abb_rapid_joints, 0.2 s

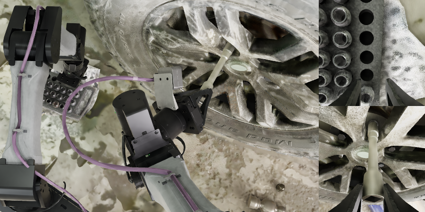R joints 58 108 58 12 64 -13, 353 45 466, 94 -19 -28, 7 -69 72, 21. L joints 31 168 93 -10 -14 -71, 342 481 60, -4 25 -97, 98 21 1, 26. Camera 68 -33 1138, 30 19 -93, 54 -84 0
T_ROB_R: MoveAbsJ [57.8,108.5,57.8,11.9,63.9,-12.7], vmax, fine, tool0;
T_ROB_R: g_MoveTo 21.4;
T_ROB_L: MoveAbsJ [31.0,167.9,93.1,-10.0,-13.6,-70.5], vmax, fine, tool0;
T_ROB_L: g_MoveTo 25.6;

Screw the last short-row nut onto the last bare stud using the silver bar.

T_ROB_R: MoveAbsJ [58.0,108.1,57.0,10.3,64.1,-12.8], vmax, fine, tool0;
T_ROB_R: g_MoveTo 0.0;
T_ROB_L: g_MoveTo 25.3;
